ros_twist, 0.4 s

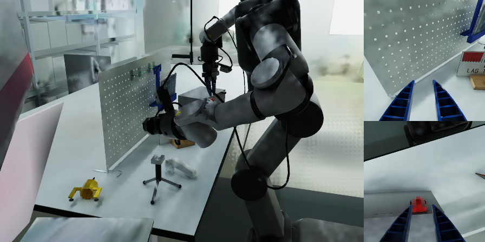R 252 -344 167, -14 14 -98, 25 96 10, 32. L 353 233 199, 74 -62 -26, -64 -77 0, 29. Camera -49 1175 575, 27 -90 -34, -96 -29 0

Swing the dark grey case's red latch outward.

right_twist: {linear: {x: -0.003, y: -0.002, z: -0.023}, angular: {x: -0.01, y: 0.01, z: -0.01}}
right_gripper: {position: 0.030}
left_twist: {linear: {x: 0.000, y: 0.000, z: 0.000}, angular: {x: 0.00, y: 0.00, z: 0.00}}
left_gripper: {position: 0.030}
